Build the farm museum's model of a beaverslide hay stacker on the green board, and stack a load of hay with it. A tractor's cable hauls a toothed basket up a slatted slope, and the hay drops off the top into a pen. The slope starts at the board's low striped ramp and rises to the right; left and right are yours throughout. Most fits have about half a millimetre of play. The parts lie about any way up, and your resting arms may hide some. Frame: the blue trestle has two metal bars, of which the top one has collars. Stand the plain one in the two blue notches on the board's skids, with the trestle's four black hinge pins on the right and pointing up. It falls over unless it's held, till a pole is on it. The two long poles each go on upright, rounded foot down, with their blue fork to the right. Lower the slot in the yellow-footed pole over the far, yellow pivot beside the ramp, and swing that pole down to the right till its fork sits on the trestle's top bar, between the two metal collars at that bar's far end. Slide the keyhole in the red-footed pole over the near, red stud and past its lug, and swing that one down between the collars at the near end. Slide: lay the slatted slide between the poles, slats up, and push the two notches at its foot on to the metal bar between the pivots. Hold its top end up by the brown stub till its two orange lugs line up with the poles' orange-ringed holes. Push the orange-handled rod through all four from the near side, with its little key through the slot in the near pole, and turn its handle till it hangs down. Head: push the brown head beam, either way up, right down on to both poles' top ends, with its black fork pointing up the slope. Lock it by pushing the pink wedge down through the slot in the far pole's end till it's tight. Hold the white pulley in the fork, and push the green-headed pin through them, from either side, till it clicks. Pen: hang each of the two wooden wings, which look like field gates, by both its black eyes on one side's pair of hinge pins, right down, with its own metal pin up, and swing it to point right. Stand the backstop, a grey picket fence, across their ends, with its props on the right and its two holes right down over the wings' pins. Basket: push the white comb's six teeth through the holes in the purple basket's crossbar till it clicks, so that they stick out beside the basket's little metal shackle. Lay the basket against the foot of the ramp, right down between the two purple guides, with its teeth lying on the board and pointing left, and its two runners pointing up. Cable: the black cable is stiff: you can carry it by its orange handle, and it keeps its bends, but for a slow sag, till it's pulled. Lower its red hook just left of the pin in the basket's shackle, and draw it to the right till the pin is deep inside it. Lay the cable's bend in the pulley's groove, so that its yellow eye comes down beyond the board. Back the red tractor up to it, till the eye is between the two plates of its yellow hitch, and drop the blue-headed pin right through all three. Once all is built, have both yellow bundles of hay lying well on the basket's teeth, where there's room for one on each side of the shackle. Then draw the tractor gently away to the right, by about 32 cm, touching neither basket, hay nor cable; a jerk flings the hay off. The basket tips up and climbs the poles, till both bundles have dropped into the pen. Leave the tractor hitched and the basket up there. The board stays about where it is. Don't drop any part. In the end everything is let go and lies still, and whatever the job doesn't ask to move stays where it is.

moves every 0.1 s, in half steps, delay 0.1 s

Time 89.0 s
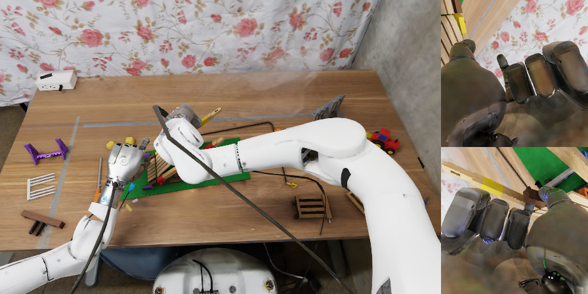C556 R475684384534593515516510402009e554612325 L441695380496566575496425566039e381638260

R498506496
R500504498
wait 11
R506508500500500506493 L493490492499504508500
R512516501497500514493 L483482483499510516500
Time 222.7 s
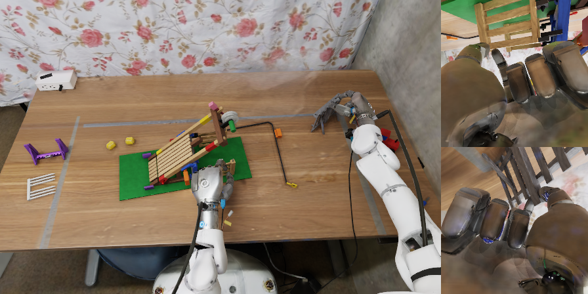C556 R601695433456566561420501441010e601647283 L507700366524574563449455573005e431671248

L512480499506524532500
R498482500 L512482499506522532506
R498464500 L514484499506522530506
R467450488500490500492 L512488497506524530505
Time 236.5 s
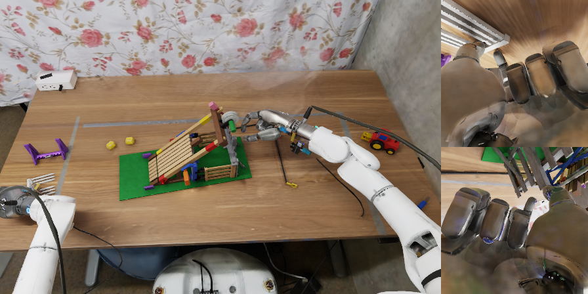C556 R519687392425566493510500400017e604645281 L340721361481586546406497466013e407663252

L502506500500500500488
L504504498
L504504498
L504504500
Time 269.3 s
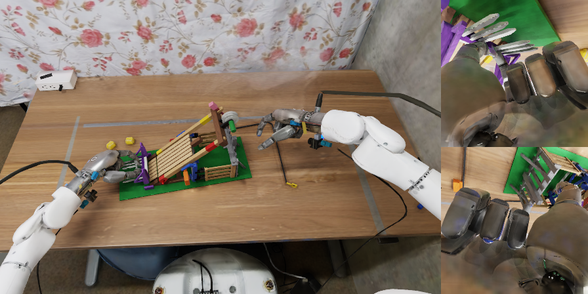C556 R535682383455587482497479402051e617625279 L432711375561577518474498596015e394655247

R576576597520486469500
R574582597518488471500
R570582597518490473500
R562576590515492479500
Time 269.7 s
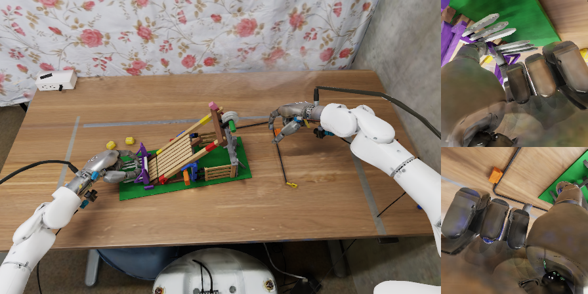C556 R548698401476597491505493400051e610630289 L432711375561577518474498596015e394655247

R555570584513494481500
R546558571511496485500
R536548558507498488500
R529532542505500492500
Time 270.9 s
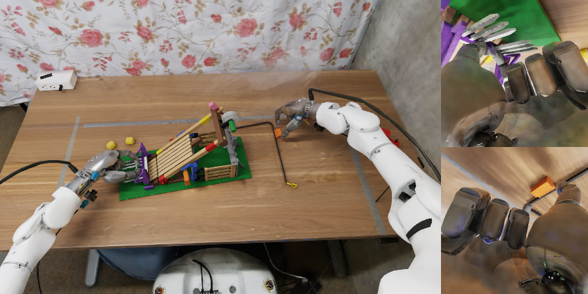C556 R557713418489599499511500401051e596632303 L432711375561577518474498596015e394655247

R504498502
hold
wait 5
L500508500500500496490
L500514500500500494490
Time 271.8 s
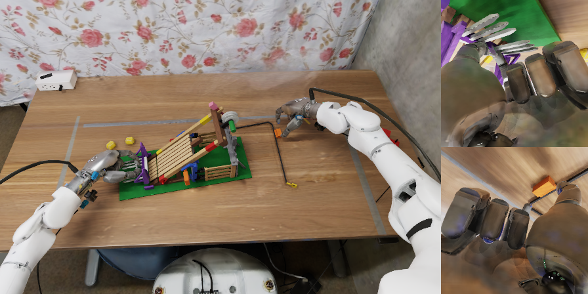C556 R557713418489599499511500401051e596632303 L432711374562577518474498597015e394655248

L502520502498502494490
L502516502
L500514502
L502514500
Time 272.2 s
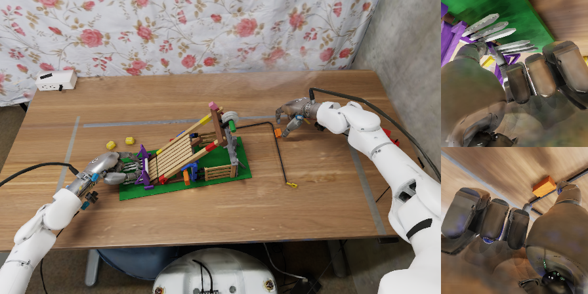C556 R557713418489599499511500401051e596632303 L432714375564575517475500597015e395656250

L502514500
L502508500
L502504500
hold
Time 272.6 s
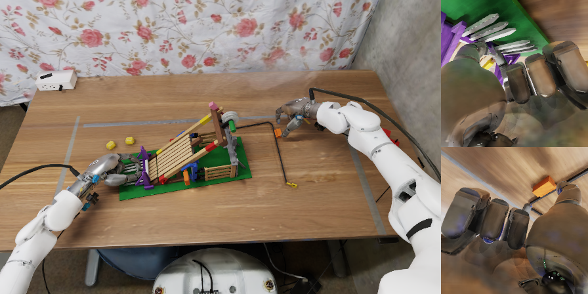C556 R557713418489599499511500401051e596632303 L432716375564575517475500597015e396656251

hold
hold
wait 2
L500502500
L500504500
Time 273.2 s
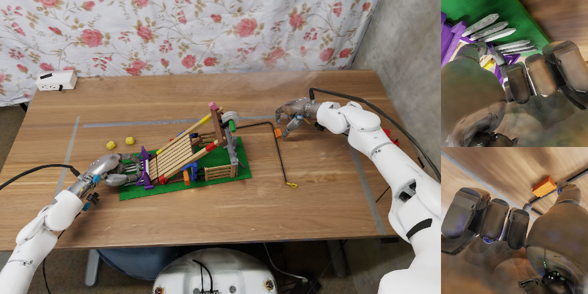C556 R557713418489599499511500401051e596632303 L432716375564575517475499597015e396656251

L502504500
L504504500
L504502500
hold
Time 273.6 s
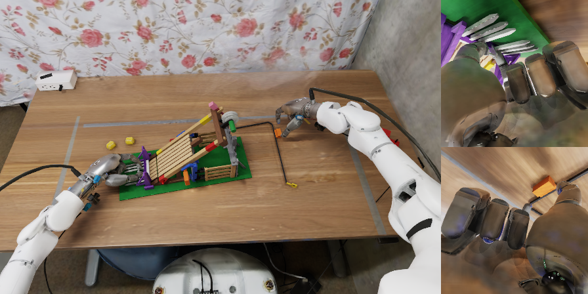C556 R557713418489599499511500401051e596632303 L432717375564575517475499597015e397657251

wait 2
R498520500500502500493 L500502500502500498514
R498540502500502500493 L500500500502500498511
R492544497 L500502500500500500508
R490532495
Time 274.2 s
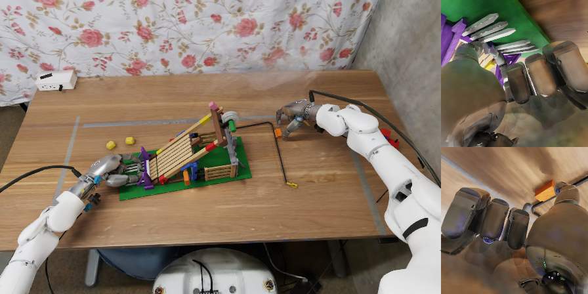C556 R558718418489599499510500400046e594633304 L433717375564574518475499597022e396657251

R494516500500500500495 L490488497
R494514500500500500495 L480478495
R492510497 L482480497
R492506497500500502460 L484484497
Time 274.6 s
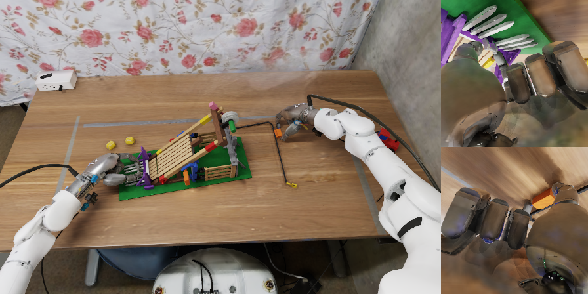C556 R558720418489599500509501400041e593634304 L430714374564575518475499597022e395656250

R492504497500500502460 L484484495
R492504497500500500473 L480482497
R492504497498500500473 L484484497
R494504498498498500473 L486488497
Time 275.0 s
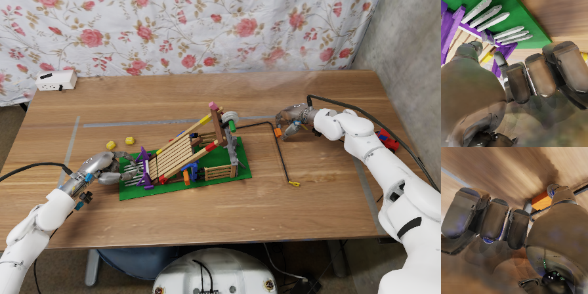C556 R558720419489599500509501400030e592634304 L428711373564575517475499597022e394654249

R496504498 L486488497
R496504498 L488488497
R496504498 L488488497
R498504498 L492492497
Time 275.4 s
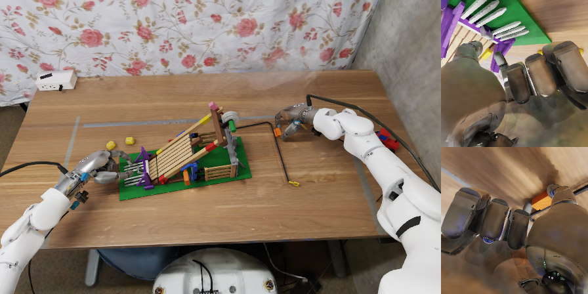C556 R557720419489599500509501400030e592634305 L426709373564575517475499597022e392654248

R498502498 L494496500
R498502498
R498502498
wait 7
R500482498 L500498498498492494500
R500460498 L498498496497486490500
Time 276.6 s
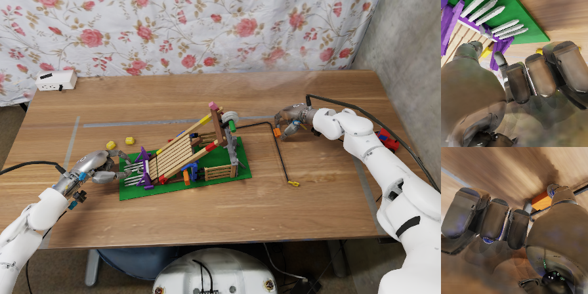C556 R556720418490599498510499401030e593633304 L425708373565574519473500596022e393654245

R506434504 L503498492493472482500
R509412515506504502490 L503494490490462473500
R503404520508502503490 L507492484490458467500
R497404522510500501490 L503490484490454465500
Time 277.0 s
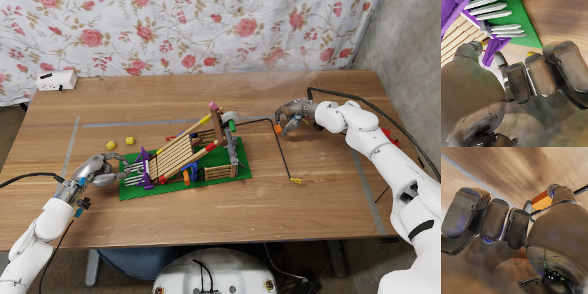C556 R556709417490599498510499401030e598631302 L424708372571564531451512586022e398658235

R482384533520494497490 L501488486488454465500
R469362544528490496490 L503486486488454467500
R459358541532488494490 L503484488490454467500
R458362535534486494490 L505484486490454467500
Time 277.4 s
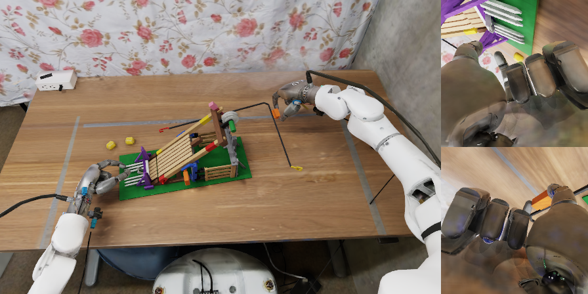C556 R550689422494599511517512402030e603627300 L424706370571550550431533564022e409663223

R456370527536486494490 L501486490490458469500
R458374523536486494490 L503484492492462473500
R457382517534486494490 L500488494495470480500
R457388513534486494490 L504490494495476482500
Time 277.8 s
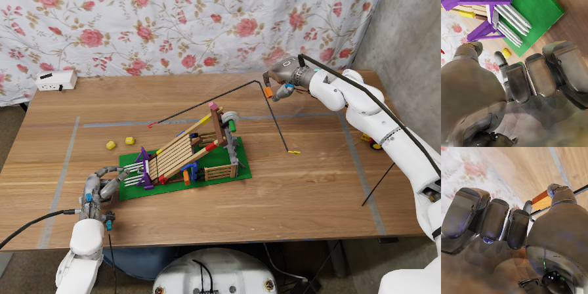C556 R541668425497595532529532410030e606623299 L423704368563541566424550542022e422667218

R457392509536486494490 L504494496497484488500
R460396503534486494490 L504492498499490492500
R460404497534486494490 L502496498498494496500
R460410495535486492490
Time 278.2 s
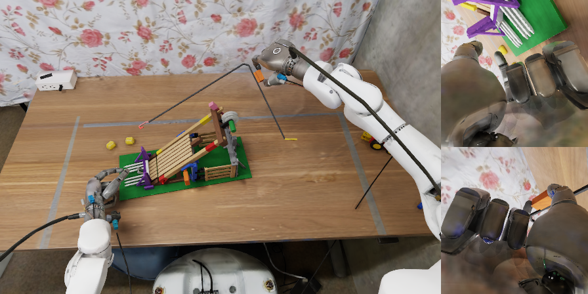C556 R531651425497585552541549423029e608622298 L424704367560538570425556534022e428668217

R460418491535486492490
R459422487534484494490
R461430481532484494490
R463434478532486494490
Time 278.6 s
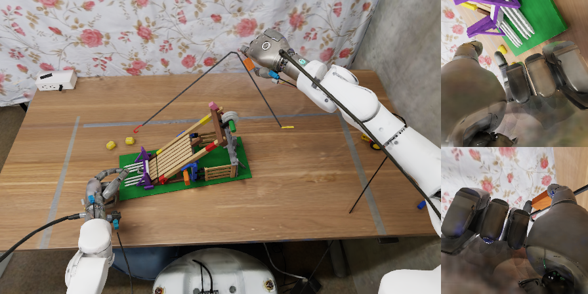C556 R522639422496572570552561440029e609621296 L424704367560538570425556534022e429668217

R462440473532486494490
R460446469532484494490
R462452464532484494490
R463460460533486492490
